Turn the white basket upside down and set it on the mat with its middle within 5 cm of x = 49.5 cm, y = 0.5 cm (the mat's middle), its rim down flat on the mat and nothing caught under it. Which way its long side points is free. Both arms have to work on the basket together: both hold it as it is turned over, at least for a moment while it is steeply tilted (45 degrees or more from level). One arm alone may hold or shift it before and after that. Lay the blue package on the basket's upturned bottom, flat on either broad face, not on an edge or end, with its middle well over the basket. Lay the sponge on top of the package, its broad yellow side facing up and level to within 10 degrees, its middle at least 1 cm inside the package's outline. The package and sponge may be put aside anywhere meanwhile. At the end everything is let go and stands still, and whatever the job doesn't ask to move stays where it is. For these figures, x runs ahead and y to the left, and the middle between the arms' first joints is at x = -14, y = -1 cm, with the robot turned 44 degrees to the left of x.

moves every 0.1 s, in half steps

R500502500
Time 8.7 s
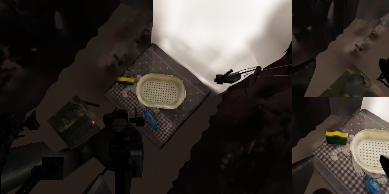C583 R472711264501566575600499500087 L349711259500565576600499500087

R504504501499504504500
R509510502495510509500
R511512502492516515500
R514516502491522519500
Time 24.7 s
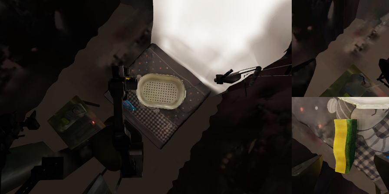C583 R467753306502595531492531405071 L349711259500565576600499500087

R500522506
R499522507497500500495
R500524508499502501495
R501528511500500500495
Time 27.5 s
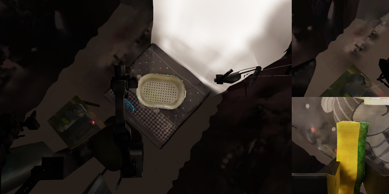C583 R467764310503595530491530405019 L349711259500565576600499500087

R500470500506500500500
R500466500507500501500
R499470499
R500470500504500501500
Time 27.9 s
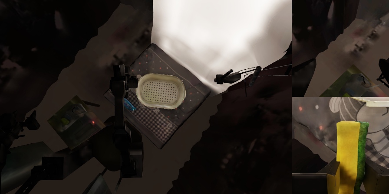C583 R467759310503594533491533406019 L349711259500565576600499500087

R500468500506500500500
R500472500506500500500
R499470499506498500500
R499468499507500501500
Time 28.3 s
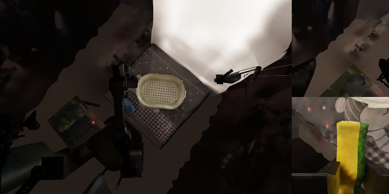C583 R467752310502593537491537407019 L349711259500565576600499500087

R500468500507500501500
R500470500
R500482500
R497492500
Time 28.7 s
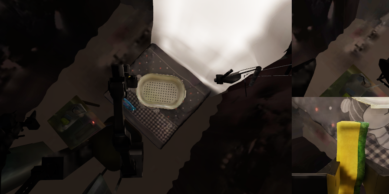C583 R467748310502592539491539408019 L349711259500565576600499500087

hold
hold
hold
R508498497
R533500481496504499500
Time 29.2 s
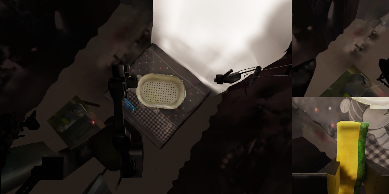C583 R468748310502592539490539408019 L349711259500565576600499500087

R564500458491508498500
R594498434487512496500
R611500412483514498500
R618502388482516500500
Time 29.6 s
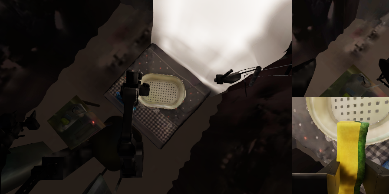C583 R488747295507595529483530406019 L349711259500565576600499500087

R617508366479516500500
R606512348476518503500
R590516339476518506500
R570518335478518507500
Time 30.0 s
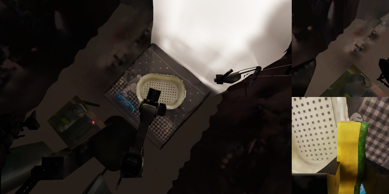C583 R507748269507599515472517406019 L349711259500565576600499500087

R549522337481518507500
R528524348484516509500
R512524366485514511500
R501520391489512509500
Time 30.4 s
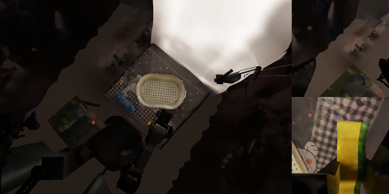C583 R514752236501600502460503409019 L349711259500565576600499500087

R496518421492510506500
R496510453495506503500
R498504482
R498502496
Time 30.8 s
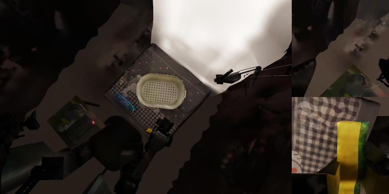C583 R513754228499600499456499410019 L349711259500565576600499500087

hold
hold
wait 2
R499512499
R500524500
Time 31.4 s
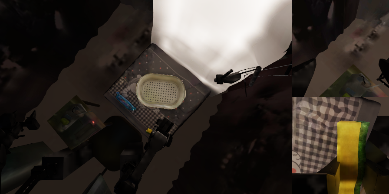C583 R513756228499600499456499410019 L349711259500565576600499500087

R501530501
R500530500
R500530500
R500530500
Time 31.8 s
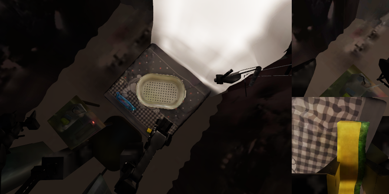C583 R513761228499600499456499410019 L349711259500565576600499500087

R500530500
R501528501
R500516500499498501519
R500506500500500500519
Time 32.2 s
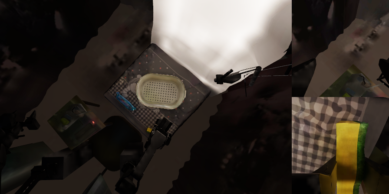C583 R513766228499600499457499410033 L349711259500565576600499500087

R499500501500500500512
hold
hold
hold
hold
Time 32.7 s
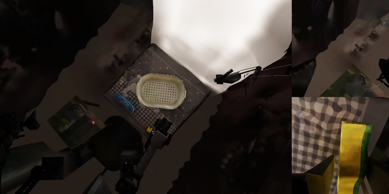C583 R513766228499600499457499410037 L349711259500565576600499500087

R499500499500500500529
R501500499500500500529
R500500500500500500516
hold
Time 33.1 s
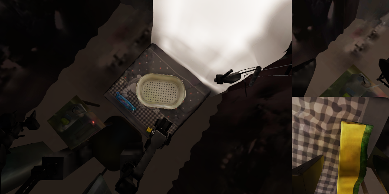C583 R513766228499600499457499410067 L349711259500565576600499500087

hold
hold
hold
R500488500500500500508
R499476499500500500507
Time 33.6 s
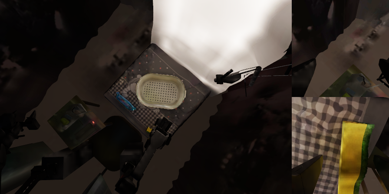C583 R513764228499600499457499410072 L349711259500565576600499500087

R500470500
R499470499
R500470500
R499470499
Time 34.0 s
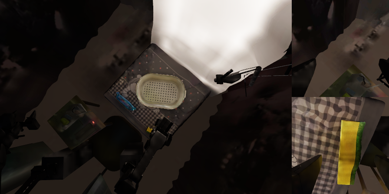C583 R513758228499600499457499410072 L349711259500565576600499500087

R500470500
R500472500
R499472499501500501508
R499470499500500500508
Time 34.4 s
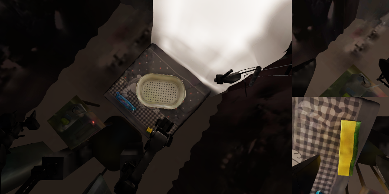C583 R513753228499600499457499410078 L349711259500565576600499500087

R499470499
R500470500
R500470500
R499470499
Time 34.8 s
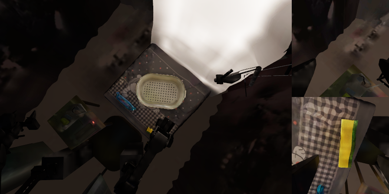C583 R513746228499600499457499410080 L349711259500565576600499500087

R499470499
R501474499
R501486499
R500496500
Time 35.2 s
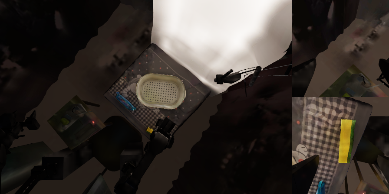C583 R513742228499600499457499410080 L349711259500565576600499500087

hold
hold
hold
hold
R500504506503498500500
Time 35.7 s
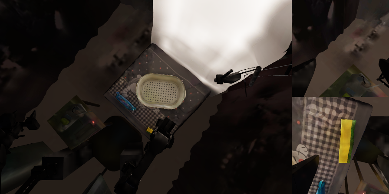C583 R513742228499600499457499410080 L349711259500565576600499500087

R506510524508494500500
R514520545515490498500
R519526565524484494500
R523532577528480493500
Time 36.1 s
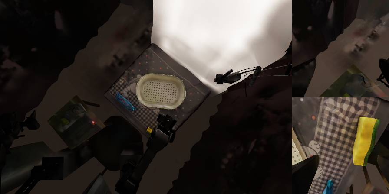C583 R516747238501599511464511407080 L349711259500565576600499500087

R522530584531476493500
R519528587532474491500
R518524585532474488500
R514520577529476488500
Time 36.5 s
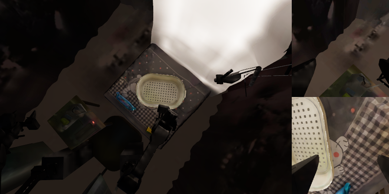C583 R520752255504594534482534408080 L349711259500565576600499500087

R512514564526478489500
R506510548521484492500
R502506528512490495500
R501502511504496498500
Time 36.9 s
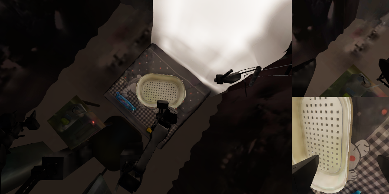C583 R521754263504589545492545411080 L349711259500565576600499500087

hold
hold
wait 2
R497512506500500500492
R496522510500502500492
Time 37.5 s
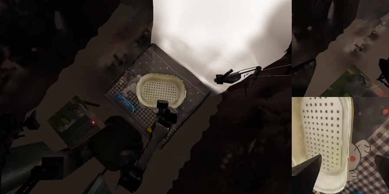C583 R521755264504589545493545411073 L349711259500565576600499500087

R495528512500502500485
R496526513500504500485
R496526513500504500485
R496528513
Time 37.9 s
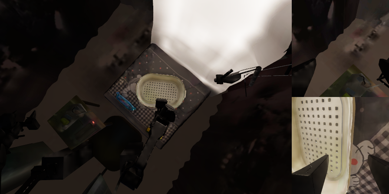C583 R520761267505589545491546411048 L349711259500565576600499500087

R498528511500504500494
R499528513500502500485
R501528511500500500485
R503526511500500500491
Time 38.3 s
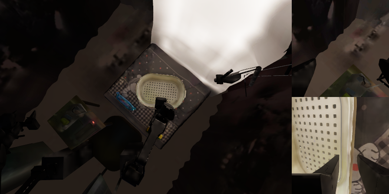C583 R520766269505589545490546412028 L349711259500565576600499500087

R501528511
R502528513500500500494
R502526513500500500507
R502528510
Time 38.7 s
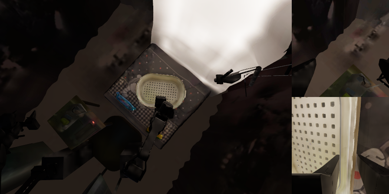C583 R520771271505589545490546411024 L349711259500565576600499500087

R502522510
R500512506500500500492
R501504501500502500492
R501500499500502500488
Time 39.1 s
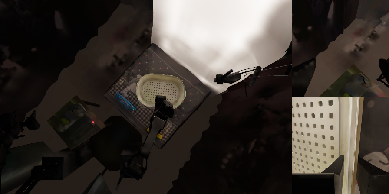C583 R520774272505589545490545411012 L349711259500565576600499500087

R501500499500500500492
R499498501500500500493
hold
hold
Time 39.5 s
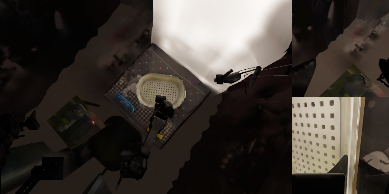C583 R520773273505589545490546412003 L349711259500565576600499500087

hold
R501490499
R500478497
R500470497
R500468500
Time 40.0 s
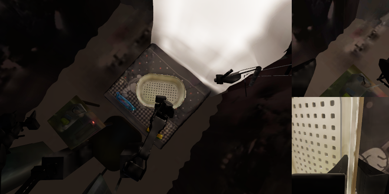C583 R520770272505590544490544411003 L349711259500565576600499500087

R500466503
R501466501
R500468500
R499468501
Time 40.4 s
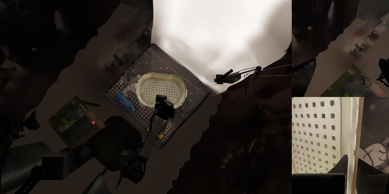C583 R520764272505590544490544411003 L349711259500565576600499500087

R501480501
R501490501
R500496503
R500496503
hold
hold
R500496500
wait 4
R497494503503496497498
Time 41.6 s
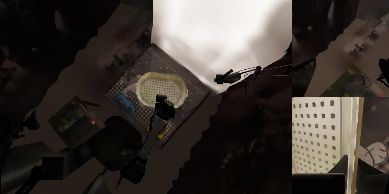C583 R520762272505589545490545411003 L349711259500565576600499500087

R486482509504488493498
R474468517509476487498
R456450525514462481498
R441436527518452473498
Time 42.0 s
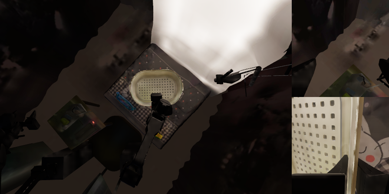C583 R513755276505585552511552415003 L349711259500565576600499500087

R428424530524446467498
R416416525526442465498
R410408519529438459498
R404404511531436456498
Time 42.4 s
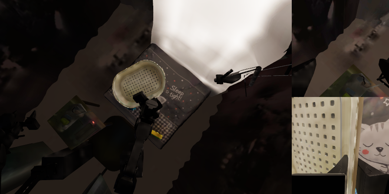C583 R496737281499573568557557440003 L349711259500565576600499500087

R401404503533436454498
R401404494536438454498
R403408486537442455498
R410414478536448457498
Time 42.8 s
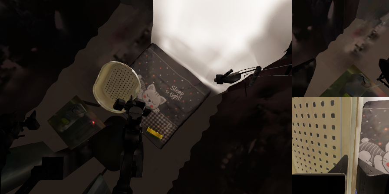C583 R476718279486556582589543486003 L349711259500565576600499500087

R419424473535456461498
R430434473531462466498
R445446475525470472498
R459460477521478479498
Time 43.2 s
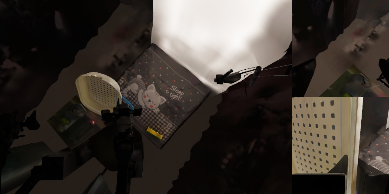C583 R463705274475543587596523517003 L349711259500565576600499500087

R478478486513486488498
R491494495504494496498
hold
hold
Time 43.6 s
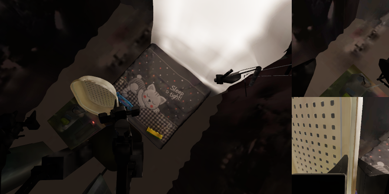C583 R461703273472540587596519522003 L349711259500565576600499500087

hold
hold
L523492513503508497500
L587474540513528488500
L668450561523552477500
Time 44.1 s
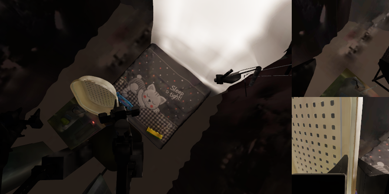C583 R461703273472540587596519522003 L355710263507563578600497493087

L730434555527570470500
L751428528525574466500
L722440497518566471500
L649460486512544481500
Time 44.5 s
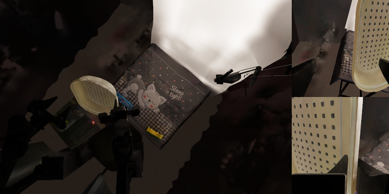C583 R461703273472540587596519522003 L406696269559541569580479444087

L560484489505518491500
L511498499
hold
hold
